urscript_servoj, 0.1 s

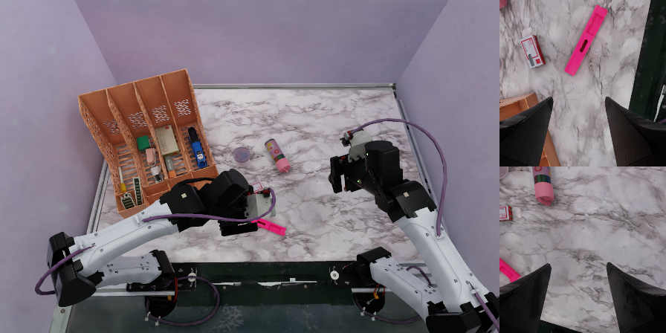R joints 19 51 53 -42 0 0, 245 -220 202, 72 24 -65, 32 -95 0, 67. L joints -61 64 58 -47 6 27, 138 66 166, 20 -57 -80, -98 -9 -19, 62. Camera -146 58 961, 48 -2 -88, -2 -100 2
servoj([0.3292, 0.8852, 0.9208, -0.7386, -0.0068, 0.0025]) # right
rq_move(55) # right
servoj([-1.0609, 1.1139, 1.0091, -0.8241, 0.1033, 0.4709]) # left
rq_move(70) # left

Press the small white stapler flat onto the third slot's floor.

rq_move(56) # right
servoj([-0.9391, 1.0322, 0.9973, -0.8663, 0.0455, 0.3503]) # left
rq_move(97) # left
